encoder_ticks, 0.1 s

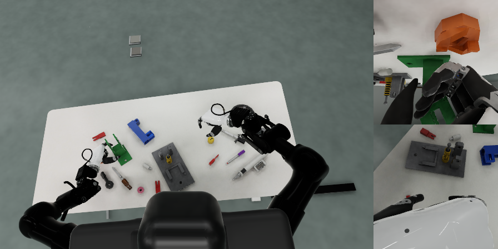R joints 82 -40 -6 76 -74 17 15, 444 -116 213, -30 49 -82, 83 56 3, 38, tips -36 116 223, -30 170 204, -40 120 159, -60 125 150, -80 130 142. L joints -42 51 1 -83 53 32 9, 442 312 44, 43 -68 -59, 85 53 1, 64, tips 36 102 227, 28 183 205, 41 123 159, 61 128 151, 82 135 145. Camera 22 -29 1224, 41 -1 -91, -6 -100 -2
2986,1597,1977,2915,1203,2241,2216,38,-36,116,223,-30,170,204,-40,120,159,-60,125,150,-80,130,142,1566,2627,2064,1103,2650,2415,2154,64,36,102,227,28,183,205,41,123,159,61,128,151,82,135,145

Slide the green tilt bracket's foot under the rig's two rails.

2986,1597,1977,2915,1203,2241,2216,43,-36,117,223,-30,170,204,-40,120,159,-60,125,150,-80,130,142,1572,2619,2059,1111,2647,2410,2153,36,36,114,225,31,173,207,41,123,159,61,128,151,82,135,145
